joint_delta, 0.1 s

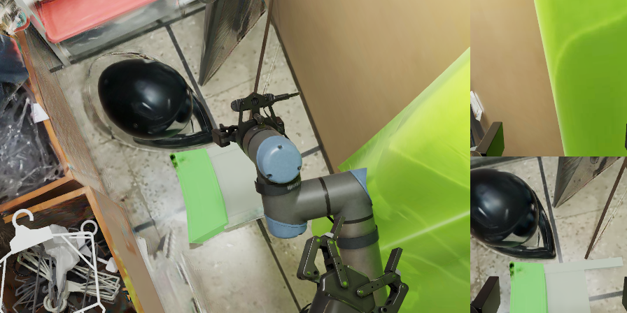R joints 80 -100 79 -100 -83 1, 533 -134 547, 52 2 -86, -16 -98 -12, 88. L joints -128 -81 -38 -72 80 10, 204 -188 975, 65 -73 -19, -76 -63 -16, 88. Camera 207 18 1808, 20 -9 -98, -39 -92 0

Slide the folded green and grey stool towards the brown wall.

R508505511497498507500 L488497503494503500500
